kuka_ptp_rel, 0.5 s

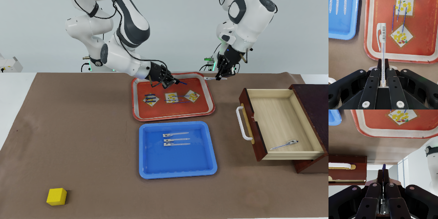R joints 18 -2 15 -127 70 126 69, 405 45 204, -15 80 -58, -98 -18 1, 4. L joints 22 -41 -35 -143 -41 109 90, 380 241 204, 6 -27 -96, -98 -18 -2, 8. Camera 1049 -38 875, -59 3 -81, 2 100 2

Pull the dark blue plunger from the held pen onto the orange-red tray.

R: PTP_REL {A1 -2.10, A2 -1.53, A3 -2.61, A4 -6.86, A5 3.04, A6 -1.52, A7 -7.57}
R: GRIP(0.2)
L: PTP_REL {A1 1.30, A2 2.36, A3 -9.63, A4 0.71, A5 3.49, A6 4.16, A7 -5.97}
L: GRIP(0.0)
